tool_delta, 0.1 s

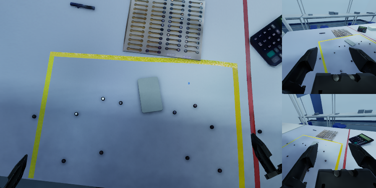R 267 494 48, -38 18 91, 92 8 37, 80. L -277 498 8, 38 25 89, 92 -3 -39, 80. Camera 691, -1 97 25, 100 1 0

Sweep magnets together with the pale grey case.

R506494541503507504500
